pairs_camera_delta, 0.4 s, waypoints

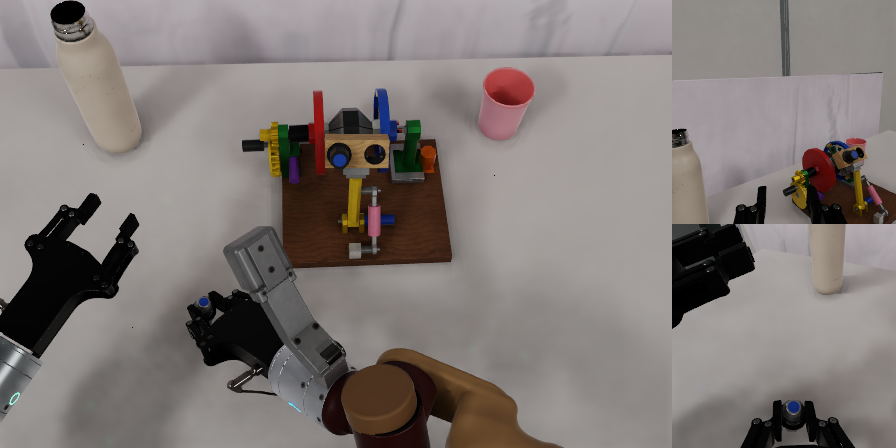R -135 87 753, -67 -28 69, 71 -49 50, 19. L -212 -8 675, 47 -80 37, 88 45 -16, 36. Camera 774, 0 -51 -86

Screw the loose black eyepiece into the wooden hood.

R: position x=+55 y=-78 z=-43 rotation rx=-10.6 ry=-16.0 rz=+7.3 grip=-19 | L: position x=+0 y=+0 z=+0 rotation rx=+0.0 ry=+0.0 rz=+0.1 grip=+1
